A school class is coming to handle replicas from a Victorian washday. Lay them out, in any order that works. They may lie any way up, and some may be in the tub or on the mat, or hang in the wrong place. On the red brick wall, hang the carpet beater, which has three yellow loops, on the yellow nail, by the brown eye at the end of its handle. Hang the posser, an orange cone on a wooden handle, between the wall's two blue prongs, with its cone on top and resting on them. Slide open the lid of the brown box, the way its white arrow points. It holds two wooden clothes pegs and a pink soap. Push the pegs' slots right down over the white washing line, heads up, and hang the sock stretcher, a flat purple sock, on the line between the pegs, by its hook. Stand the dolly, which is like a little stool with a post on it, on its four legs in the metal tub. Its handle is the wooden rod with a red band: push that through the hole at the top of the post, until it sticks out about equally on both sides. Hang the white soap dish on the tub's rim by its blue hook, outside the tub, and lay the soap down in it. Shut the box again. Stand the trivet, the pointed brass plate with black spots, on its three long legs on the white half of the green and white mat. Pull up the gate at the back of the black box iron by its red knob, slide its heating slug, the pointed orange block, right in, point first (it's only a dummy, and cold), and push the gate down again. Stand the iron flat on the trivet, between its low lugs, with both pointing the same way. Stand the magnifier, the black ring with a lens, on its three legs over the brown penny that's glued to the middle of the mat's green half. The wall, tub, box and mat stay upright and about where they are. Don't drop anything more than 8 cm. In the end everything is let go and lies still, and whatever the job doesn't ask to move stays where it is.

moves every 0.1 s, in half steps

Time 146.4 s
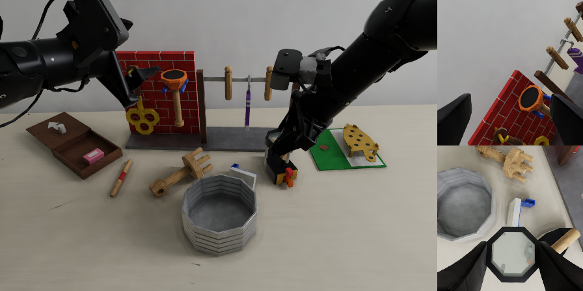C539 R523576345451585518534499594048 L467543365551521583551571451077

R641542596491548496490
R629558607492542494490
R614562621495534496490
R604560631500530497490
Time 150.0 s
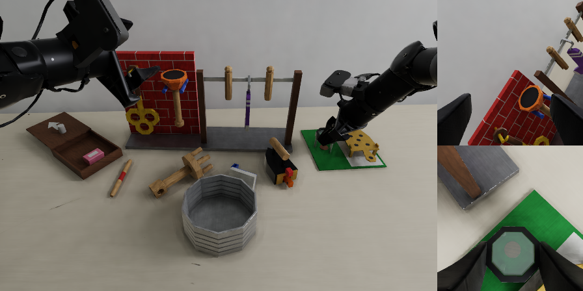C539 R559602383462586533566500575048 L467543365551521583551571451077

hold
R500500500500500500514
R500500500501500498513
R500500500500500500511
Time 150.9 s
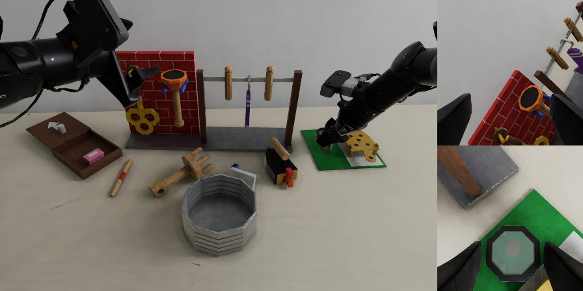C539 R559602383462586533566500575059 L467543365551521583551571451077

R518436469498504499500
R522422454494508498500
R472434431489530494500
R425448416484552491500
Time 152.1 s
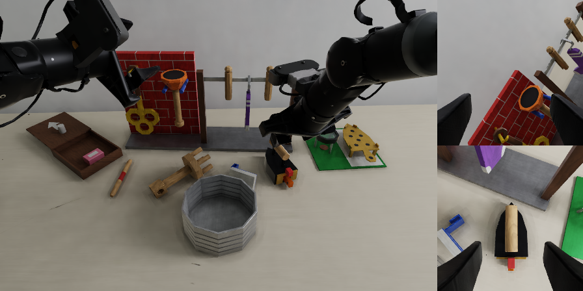C539 R531586359482586548595501532059 L467543365551521583551571451077

R497512500
R496510499
R496510499
R497508500
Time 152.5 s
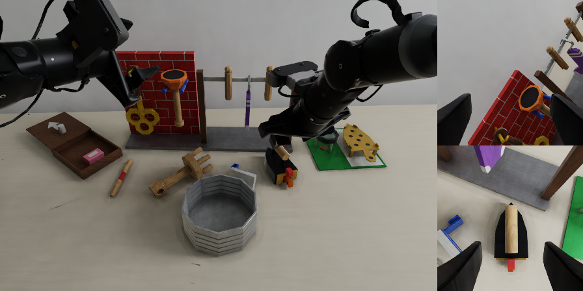C539 R530587359483586548595501532059 L467543365551521583551571451077

R498506499
hold
hold
hold
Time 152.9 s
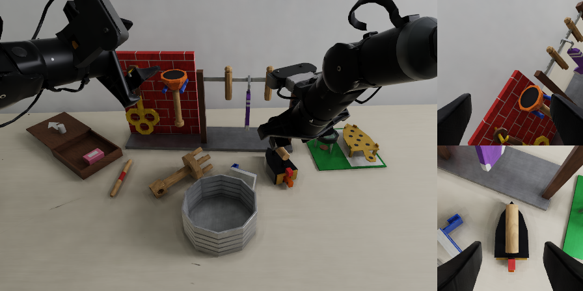C539 R530587359483586548595500532059 L467543365551521583551571451077

hold
R496516509500500500474
R492532517498498499474
R490546527498498499487
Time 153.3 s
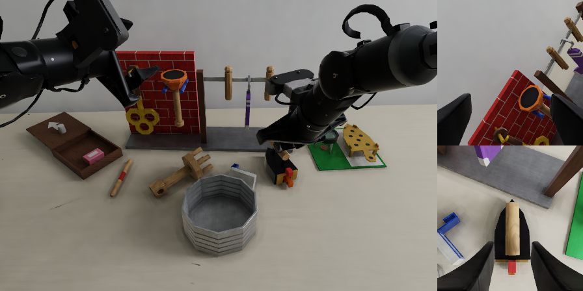C539 R530590360484587547595500532035 L467543365551521583551571451077

R487548538
R487538538
R488528533
R490510523
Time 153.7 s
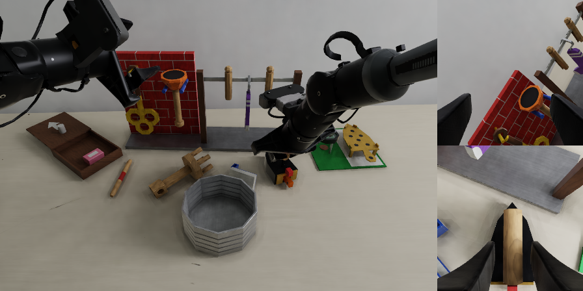C539 R529600364484588545595500532034 L467543365551521583551571451077

R494496515
R494490511
R496488509
R496488509
R496488509
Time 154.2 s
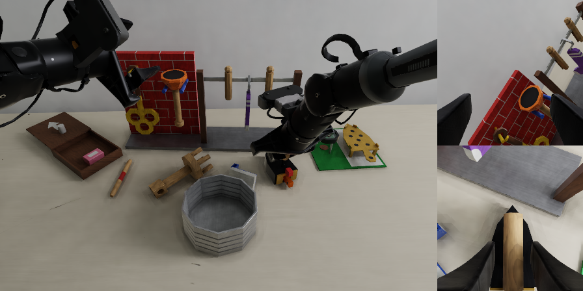C539 R528600365484587546595500533034 L467543365551521583551571451077

R497490508
R499494504
hold
hold
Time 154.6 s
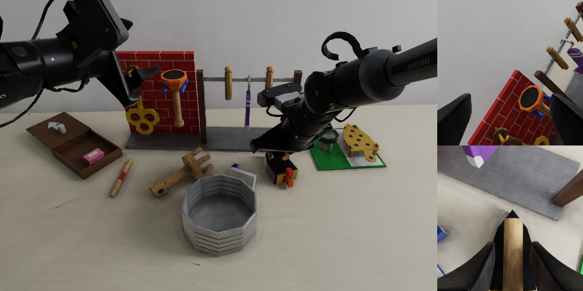C539 R528600366484587547594500533034 L467543365551521583551571451077

hold
R500498500502502501466
R500498500502502501466
R500500500500502500482
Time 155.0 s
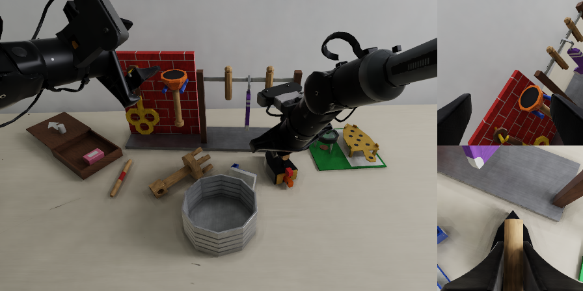C539 R528600366484587547594500533016 L467543365551521583551571451077

R500500500499502502485
R500500500499502502485
R500500500500500500485
R503474500
R506446499
R546416492494496488490
R582386491492492477490
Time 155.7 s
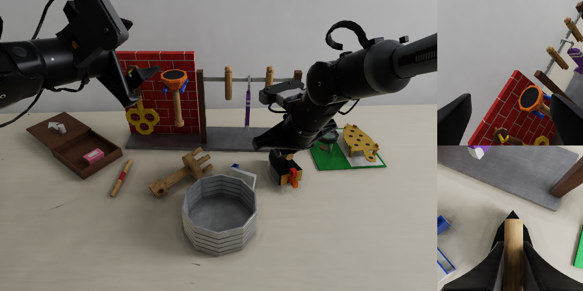C539 R531596363486590541594499534016 L467543365551521583551571451077

R619366512496496475490
R643364530501502476490
R648380556508514489490
R646394575514524501490
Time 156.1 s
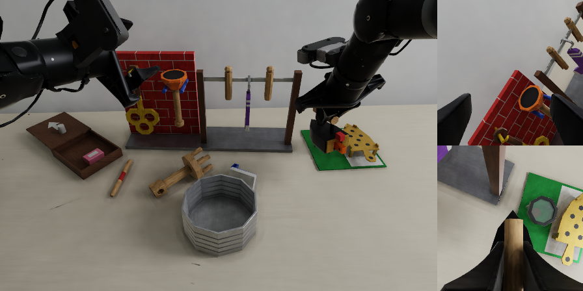C539 R552578368496592540595491530016 L467543365551521583551571451077

R640440593520532513490
R634486601522536521490
R608540579516530519490
R584572558512522514490
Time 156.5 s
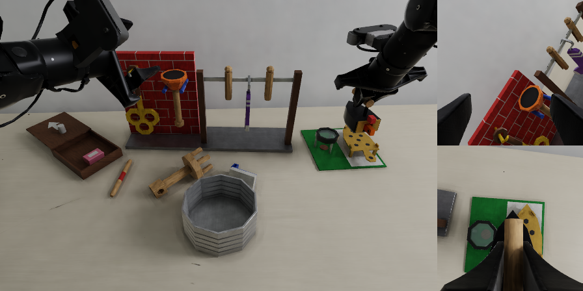C539 R573581381497589546599498510016 L467543365551521583551571451077

R551560536510512507490
R526540522510506503490
R511508516510502500490
R506484515510500500490
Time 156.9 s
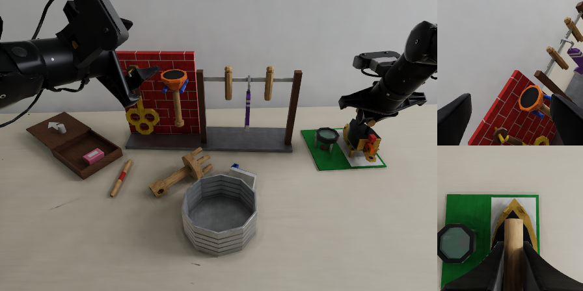C539 R577592383497589545600501506016 L467543365551521583551571451077

R505472516510500500490
R504470515510500500490
R504470515510500500490
R504472515510500500490
R505472514508500499490
